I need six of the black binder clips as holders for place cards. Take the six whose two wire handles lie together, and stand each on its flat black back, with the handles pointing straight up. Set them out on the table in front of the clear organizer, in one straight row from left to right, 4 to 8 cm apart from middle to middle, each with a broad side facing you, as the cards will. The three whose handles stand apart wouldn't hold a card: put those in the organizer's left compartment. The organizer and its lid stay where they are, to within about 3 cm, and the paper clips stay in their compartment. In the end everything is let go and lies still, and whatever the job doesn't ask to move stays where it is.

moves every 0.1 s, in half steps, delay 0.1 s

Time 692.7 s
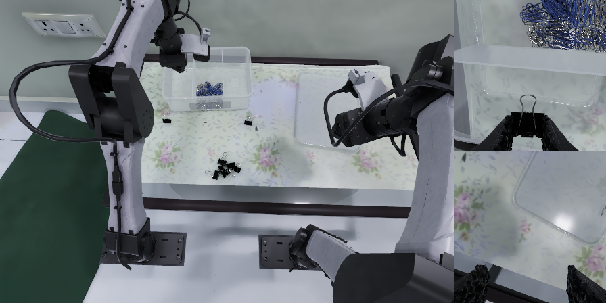C568 R566619311491593534595498530058 L467642374505599516507516401023

L499582531503502495500
L498580527
L497568529503502495500
L497558529505502495500
L496558527505502495500
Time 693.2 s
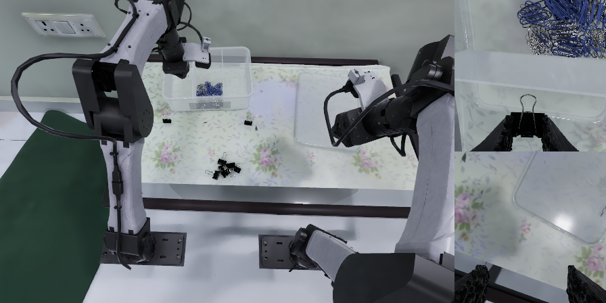C568 R566619311491593534595498530058 L467649375505599516507516401023

L494562521
L494558521
L494552523
L495548521
L495542519
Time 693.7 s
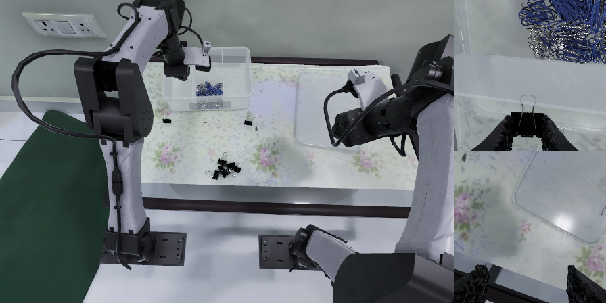C568 R566619311491593535595498530058 L467653376506598517507517402023

L495542517
L496542515
L494542513
L494542513
L496538511
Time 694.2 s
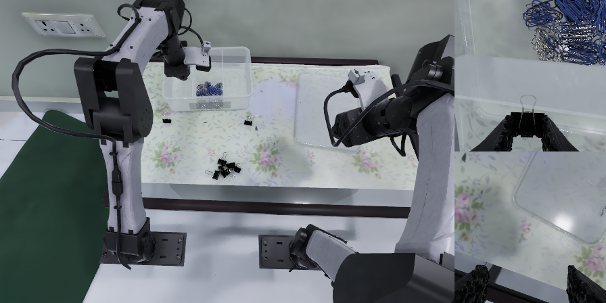C568 R566619311491593535595498530058 L467654377506598518507518402023

L497528509
L501512506
L503500504
L502496502
L502496500
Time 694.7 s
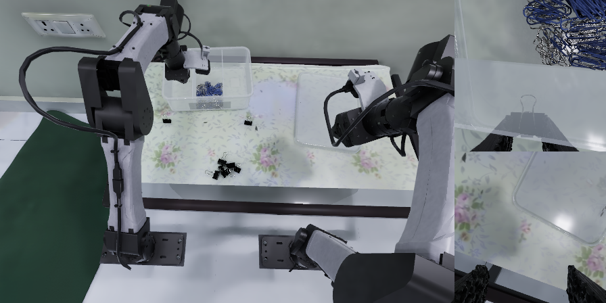C568 R566619311491593535595498530058 L466659378507598518506517402023

hold
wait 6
R500500500500500500469 L500496500500500500514
R500500500500500500469 L500496500500500500509
R500500500500500500484 L500496502
L500496502
